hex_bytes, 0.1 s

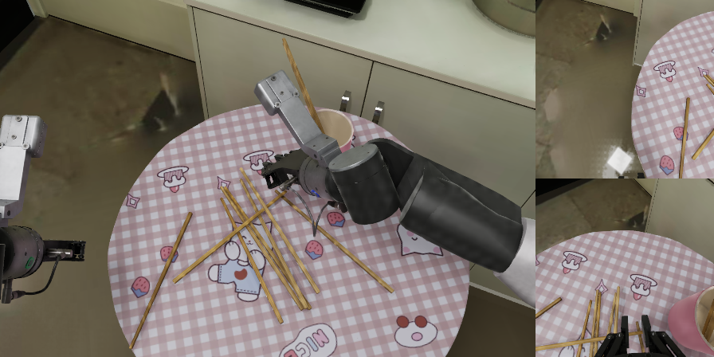R 11 714 470, -38 73 57, 83 0 56, 15. L -277 692 314, 2 91 42, 100 -1 -4, 15. Camera 823, 0 85 53, 100 0 0

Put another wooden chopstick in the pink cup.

8007CF81B8037D4800CA1800800800800800800CA3
